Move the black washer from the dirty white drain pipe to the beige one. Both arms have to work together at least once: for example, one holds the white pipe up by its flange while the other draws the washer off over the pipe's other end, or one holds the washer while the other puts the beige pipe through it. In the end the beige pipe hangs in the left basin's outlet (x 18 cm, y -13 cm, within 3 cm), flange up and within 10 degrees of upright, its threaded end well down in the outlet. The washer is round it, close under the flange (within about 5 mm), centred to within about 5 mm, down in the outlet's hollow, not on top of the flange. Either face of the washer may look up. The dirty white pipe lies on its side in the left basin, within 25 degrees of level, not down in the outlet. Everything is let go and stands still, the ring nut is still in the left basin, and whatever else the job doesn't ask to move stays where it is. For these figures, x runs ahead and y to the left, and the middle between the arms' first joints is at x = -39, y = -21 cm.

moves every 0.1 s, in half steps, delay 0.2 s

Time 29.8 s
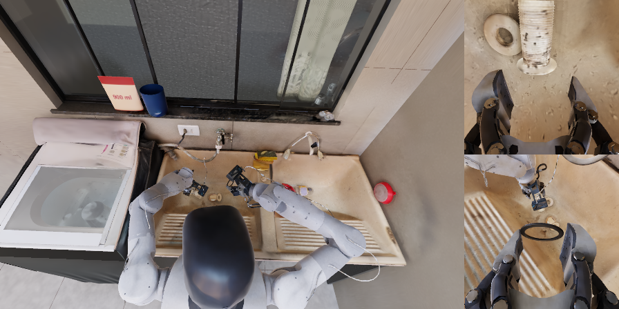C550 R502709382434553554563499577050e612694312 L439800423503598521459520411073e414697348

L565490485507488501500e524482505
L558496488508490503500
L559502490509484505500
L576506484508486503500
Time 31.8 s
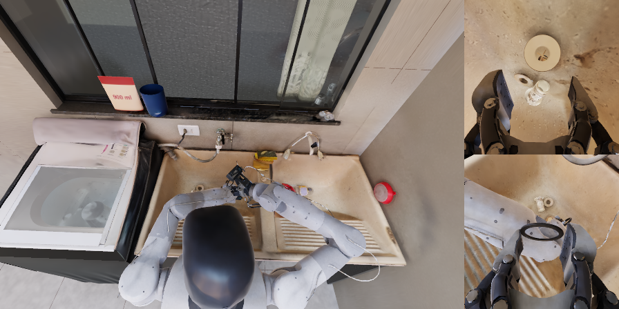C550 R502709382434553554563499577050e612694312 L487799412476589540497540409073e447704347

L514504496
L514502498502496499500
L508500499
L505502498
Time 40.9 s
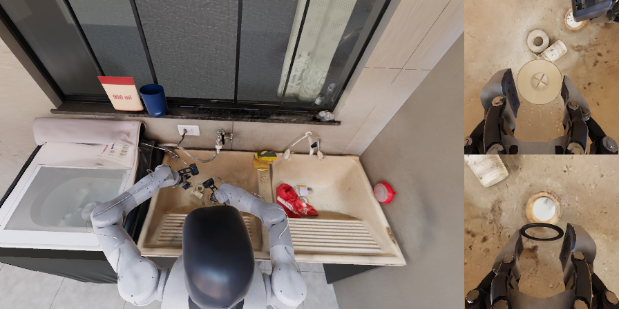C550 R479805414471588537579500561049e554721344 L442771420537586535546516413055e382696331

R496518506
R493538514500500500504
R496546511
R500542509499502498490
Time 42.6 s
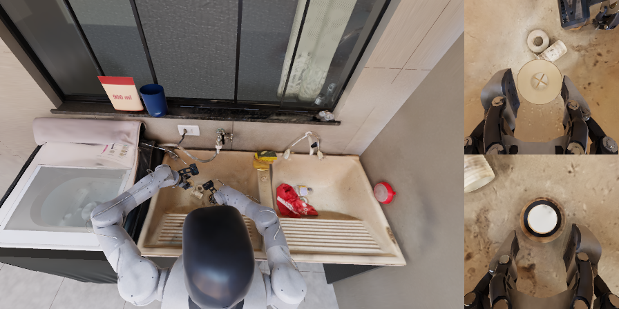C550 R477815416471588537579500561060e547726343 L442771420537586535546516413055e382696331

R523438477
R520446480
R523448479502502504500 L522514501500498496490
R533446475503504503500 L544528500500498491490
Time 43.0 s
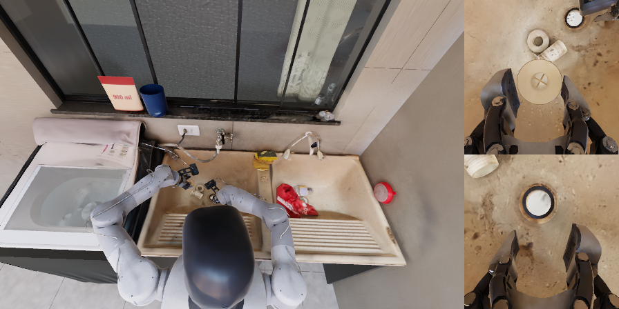C550 R482806413472588537579499561060e558721344 L442771420537586535546516413055e383696331

R532448479506504504500 L549534496499498492490
R534452478508506508500 L545532498499496492490
R544454476510510509500 L550532500500496489490
R545458478510510507500 L547532497498498490490
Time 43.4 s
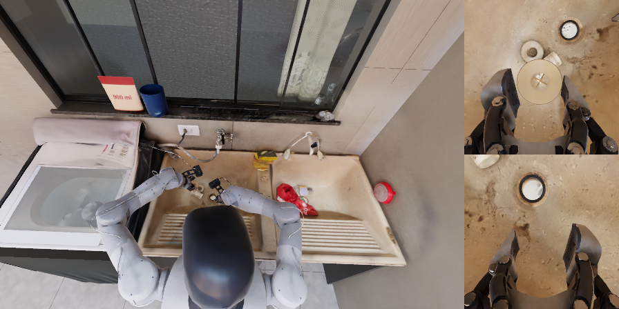C550 R489797409471587541581499558060e570716343 L449776420541584536549514414055e385699333

R542456475510508507500 L547534497498498490490
R546452475512510508500 L548534501500496489490
R544456476512510508500 L547532497498496490490
R520476485504506505500 L547532497498496490490
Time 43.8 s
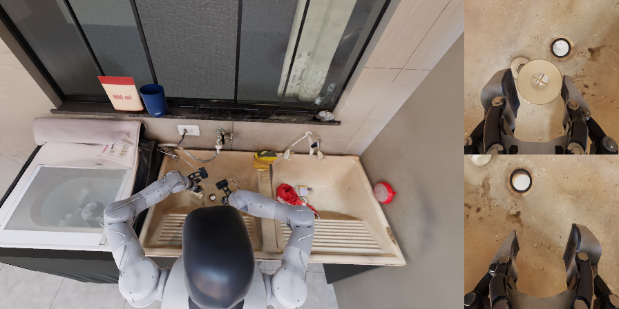C550 R499788404471582550586499551060e583713338 L459782420546580537551510415055e389703336

R502490495 L546530500500496489490
R497496499 L540528498499498492490
L526520500499498494490
L520516500
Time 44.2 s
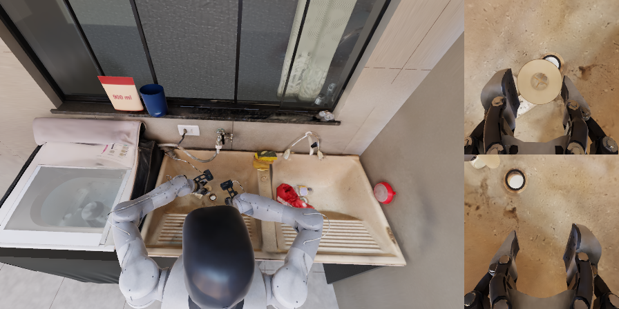C550 R503784402471579554588500548060e590712335 L469788420551577538554506416055e394708338

L515518500498498496490
L514518498
L511514500
L509510500
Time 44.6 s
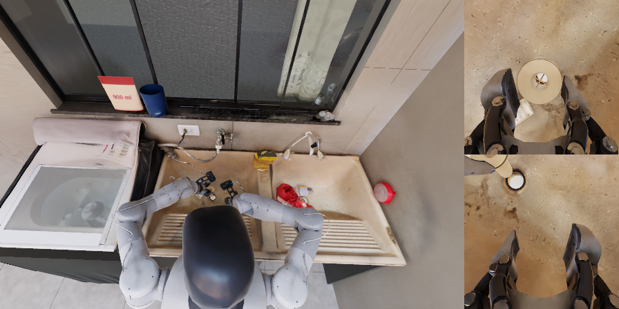C550 R503784402471579554588500548060e590712335 L473792420553576538555504416055e397711339

L506510499501498497490
L504510500
L505512498
L506508499
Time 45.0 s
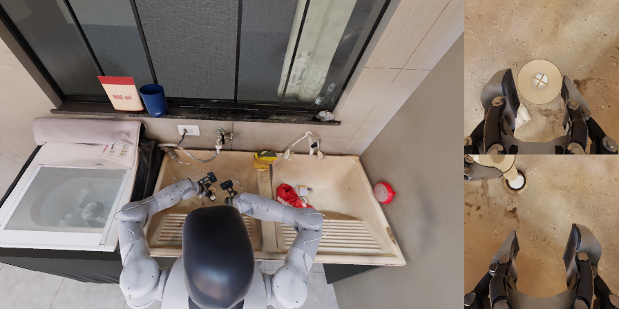C550 R503784402471579554588500548060e590712335 L475794420554575539555503417055e398713339

L504506498
hold
hold
hold
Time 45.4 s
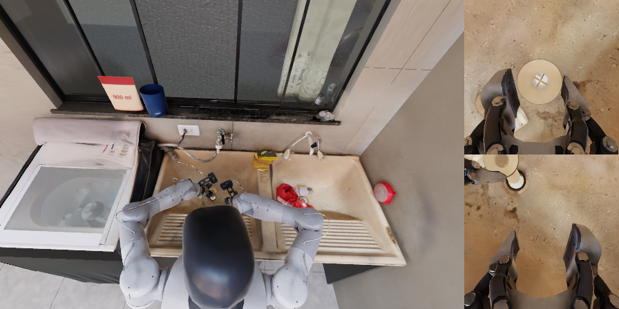C550 R503784402471579554588500548060e590712335 L476795420554575539556503417055e399714339

hold
L498518501497504497490
L496532502492510497490
L492552501494510501490
L495560502500510500490
L497568497500510500490
L494568496498510501490
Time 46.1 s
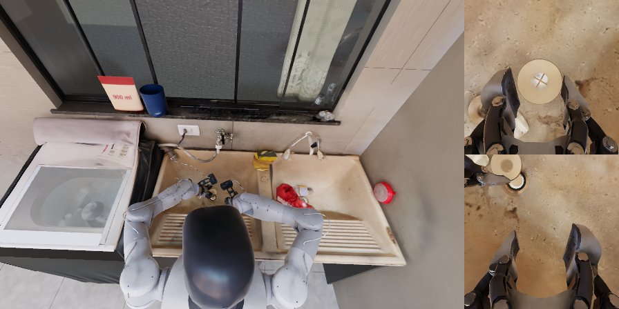C550 R503784402471579554588500548060e590712335 L476802420558575533550500413055e404717340

L496550500
L495534502
L498514501
L499506498
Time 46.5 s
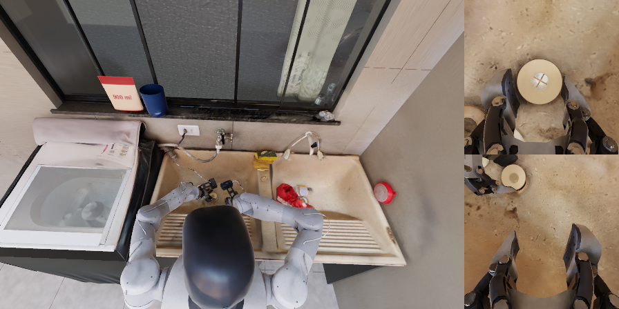C550 R503784402471579554588500548060e590712335 L476813420560575529545500410054e411723341

L499500498500500500514
L499500498500500500510
L498500501500500500507
hold
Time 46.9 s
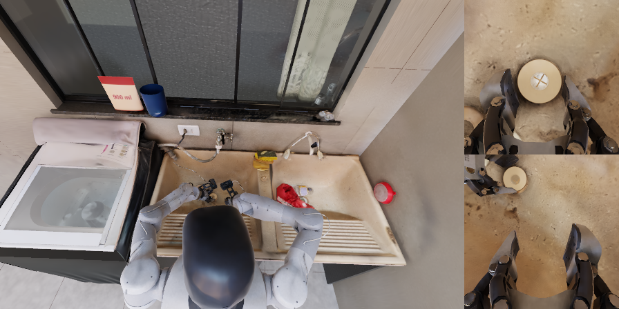C550 R503784402471579554588500548060e590712335 L476814420560575529545500411060e413724341

hold
hold
L501486497500500500506
L501470497500500500506
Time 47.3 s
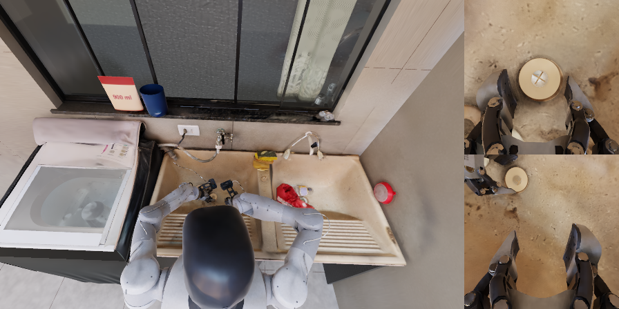C550 R503784402471579554588500548060e590712335 L475814420559575530545500411064e412724341

L500450504500500500509
L501438506500500500506
L502428505502498499509
L504424505501498497506
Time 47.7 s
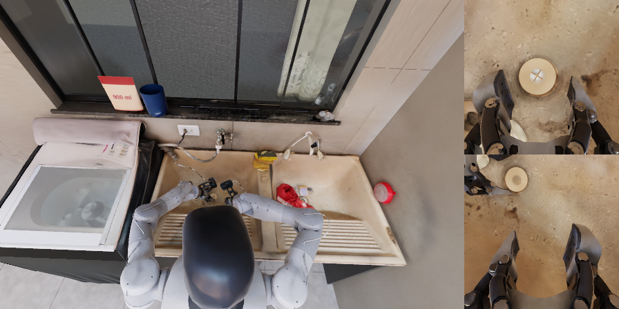C550 R503784402471579554588500548060e590712335 L475809419559576529544499410072e408720341

L503450503
L502478505
hold
hold
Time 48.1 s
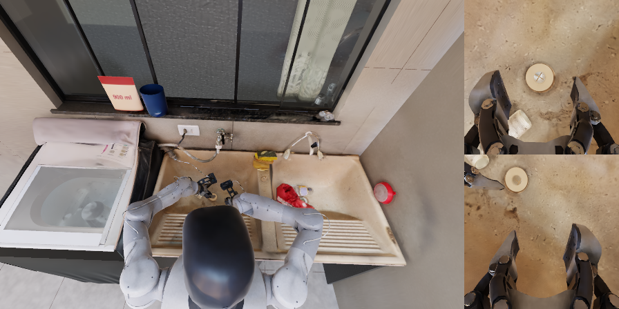C550 R503784402471579554588500548060e590712335 L475798420559575529545499411079e403715341

hold
hold
hold
hold
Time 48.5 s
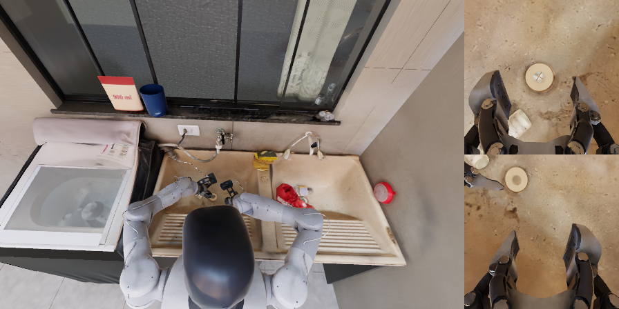C550 R503784402471579554588500548060e590712335 L475798420559575529545499411079e403715341

hold
hold
hold
hold
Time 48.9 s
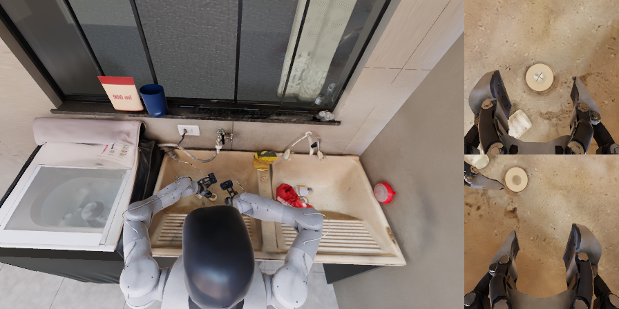C550 R503784402471579554588500548060e590712335 L475797420559575529545499411079e403715341

hold
hold
hold
hold
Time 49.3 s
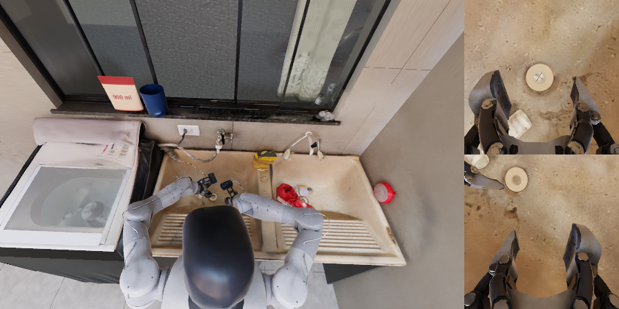C550 R503784402471579554588500548060e590712335 L475797420559575529545499411079e403715341

done
